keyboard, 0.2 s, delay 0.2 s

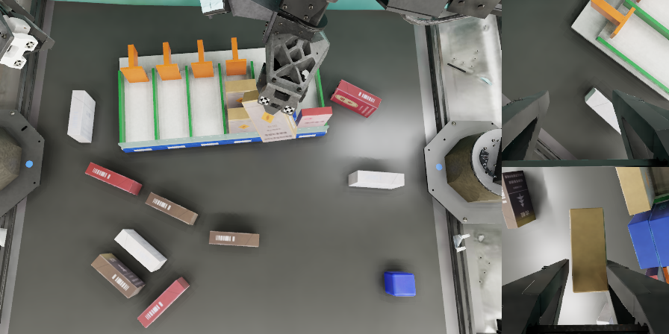R 47 458 197, -23 92 -31, 24 36 90, 19. L -298 461 302, 32 90 31, 68 0 -73, 42. Camera 677, 4 98 21, 100 -4 0

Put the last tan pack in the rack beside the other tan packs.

R> a17 f13 w30 i6 q6 j1 x12
